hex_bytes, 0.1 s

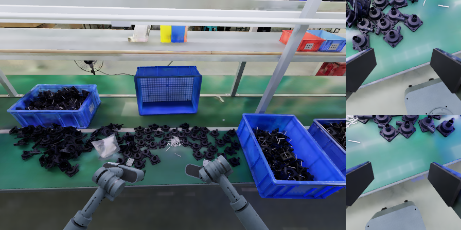R 173 748 435, 18 83 53, 95 -1 -31, 87. L -169 746 437, 17 82 54, 96 0 -29, 87. Base. Camera 865, 2 65 76, 100 -2 0

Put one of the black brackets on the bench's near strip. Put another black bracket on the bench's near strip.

800800800800800800017800800800800800800019844805800
